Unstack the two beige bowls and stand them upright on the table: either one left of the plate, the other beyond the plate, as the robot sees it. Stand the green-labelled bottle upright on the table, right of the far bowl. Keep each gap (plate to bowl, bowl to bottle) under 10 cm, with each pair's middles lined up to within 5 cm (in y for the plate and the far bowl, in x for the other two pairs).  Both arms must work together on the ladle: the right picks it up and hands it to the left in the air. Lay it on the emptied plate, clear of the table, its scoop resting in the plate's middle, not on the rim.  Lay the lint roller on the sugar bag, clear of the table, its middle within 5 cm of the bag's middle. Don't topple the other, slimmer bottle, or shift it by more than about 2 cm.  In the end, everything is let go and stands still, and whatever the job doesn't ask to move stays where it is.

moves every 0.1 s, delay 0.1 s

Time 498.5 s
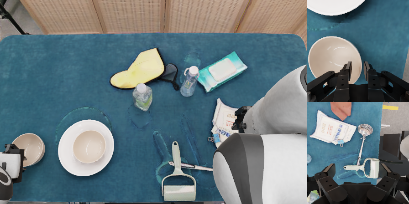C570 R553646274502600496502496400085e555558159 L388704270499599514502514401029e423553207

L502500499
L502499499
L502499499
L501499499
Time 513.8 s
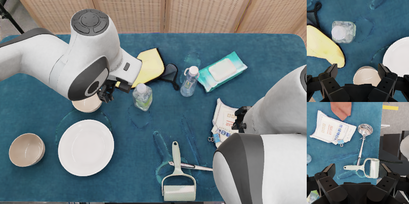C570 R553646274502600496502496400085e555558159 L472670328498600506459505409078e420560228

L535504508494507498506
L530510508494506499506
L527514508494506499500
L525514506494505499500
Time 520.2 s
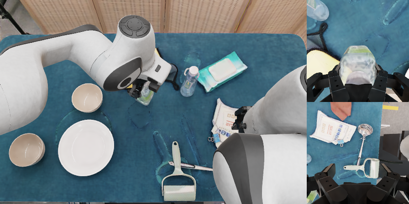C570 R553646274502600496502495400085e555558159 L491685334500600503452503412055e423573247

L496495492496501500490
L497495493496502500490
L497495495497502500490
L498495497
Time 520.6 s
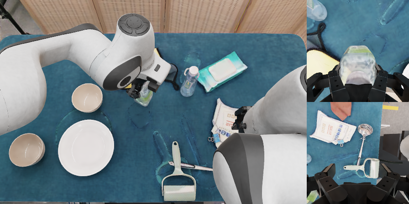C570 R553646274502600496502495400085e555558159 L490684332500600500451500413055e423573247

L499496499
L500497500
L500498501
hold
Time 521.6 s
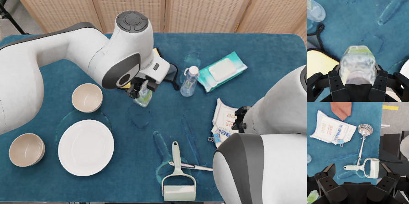C570 R553646274502600496502495400085e555558159 L489683332500600499453499412055e422572246

L467504494501475501490
L467505493502473502490
L469506493503473501490
L474508493503472501490
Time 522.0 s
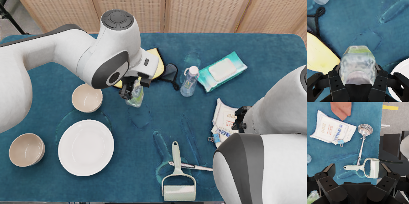C570 R553646274502600496502495400085e555558159 L481683331500600497474497404055e421570243

L477509493503472501490
L479515494503479501490
L481521494503486501490
L486525495503491500490
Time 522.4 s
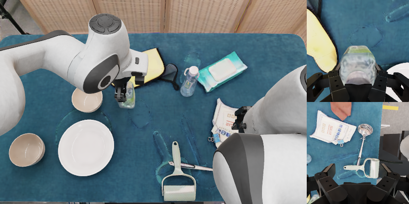C570 R553646274502600496502495400085e555558159 L474685330500600497496497400055e421568241

L492527497503494500490
L497526499503496500490
L501525501504498500490
L503521502504498500490
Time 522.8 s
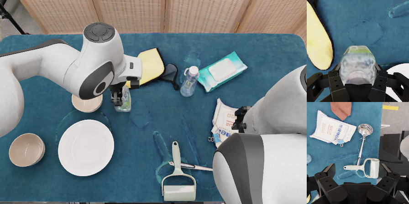C570 R553646274502600496502495400085e555558159 L471691328500600496501496400055e420568241

L504517502503498500490
L503513503503498500490
L503510504503499500490
L502509504504499500490
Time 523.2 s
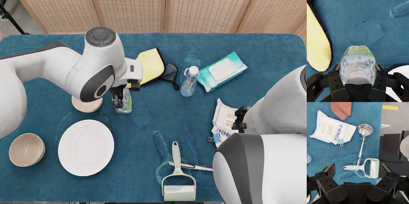C570 R553646274502600496502495400085e555558159 L471693328500600496501496400055e421569242

L502509504504499500490
L502509502502499500530
L502507500501499500530
L501504500501499500530
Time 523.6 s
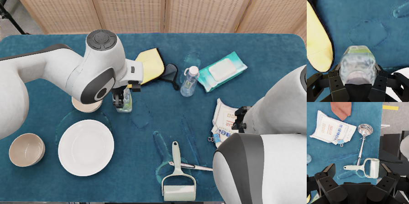C570 R553646274502600496502495400085e555558159 L471695329500600499502499400059e421570242

L500501501501500500522
L499499500500500500513
hold
hold
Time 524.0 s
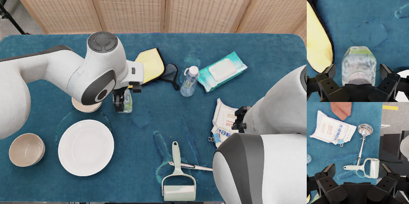C570 R553646274502600496502495400085e555558159 L472696329500600500502500400085e421570243

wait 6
R494509495 L499485500
R488517490 L499472500
R481526484 L499458500
R476531482 L499447498
R473533481504501501500 L499443497
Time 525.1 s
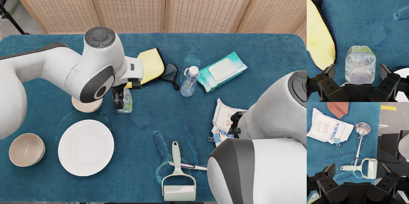C570 R550650272503600493503493400085e555559159 L472690330501600500504500400085e422568240

R479523486504502501500 L499456495
R479524485505502501493 L495461487499501501495
R477525484505502501493 L490464478498501501495
R474530482505502501495 L486464472
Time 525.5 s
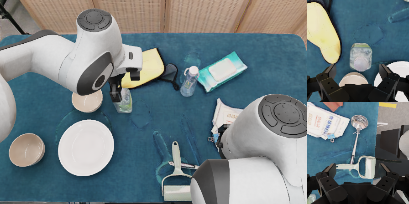C570 R545659267503600493503493400080e556560157 L471676330501600501504501400081e424562232

R473533480504502501500 L478472462498500501491
R473534479504502501500 L473480455499500502491
R474533480504503502500 L469488449499500503494
R480524485504503502500 L474494457499500504500
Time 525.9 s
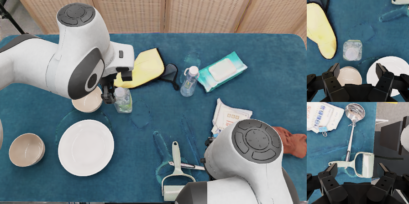C570 R537669261503600494503494400077e557561155 L467668323503600500505499400070e429556220

R480524486504502501494 L474495457500500504491
R479525486505502501494 L474495456501500503491
R478520487504502501500 L472494453501499502491
R483522488504502500500e410536462 L475495463501500503500
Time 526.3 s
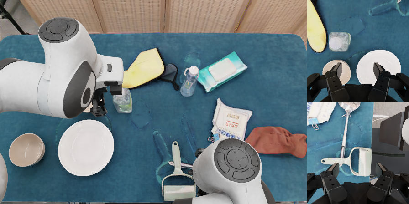C570 R531676255501600495502495400071e555562153 L461666312503600499507498400062e439553207

R493516494505501500500e409542460 L480495473501500504500
R497521495505500500500e395563453 L482494470500500503491
R497527491505500499500e397581450 L482494463500500501491
R495531488505500498500e411597448 L477494455499500500494
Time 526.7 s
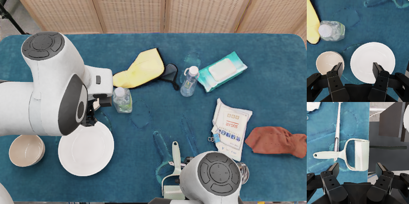C570 R524683251498600495500495400071e535570146 L455665304500600500509500400056e447553196

R498522492505499497500 L480495461
R501519497506498496500e461571466 L481494461500500501493
R501516500506498497500e479552477 L484494464500500501493
R498518499504498499500e487534486 L486495465500500500493e510508460
